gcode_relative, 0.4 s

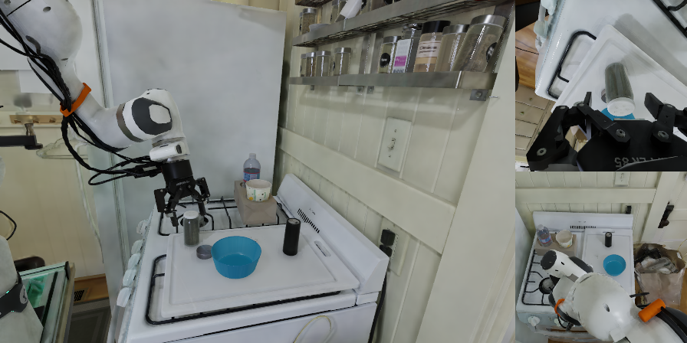R 397 87 139, 14 -37 -92, 94 35 0, 82. Camera 246 -548 498, 46 83 -32, 88 -46 6

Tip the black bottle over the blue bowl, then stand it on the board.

G91 G1 X42.7 Y-34.8 Z48.3 A15.0 B5.2 C-9.2 S86.5
